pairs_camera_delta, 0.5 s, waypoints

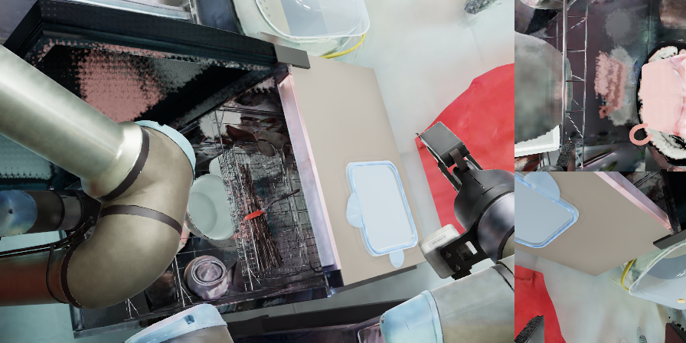R 237 -15 656, -6 -40 92, -62 -70 -35, 88. L -284 77 1135, 43 3 90, -86 30 41, 55. Camera 1222, 67 -29 -68

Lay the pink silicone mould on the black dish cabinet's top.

L: position x=-106 y=+31 z=+88 rotation rx=+2.5 ry=+1.9 rz=-1.9 grip=+8
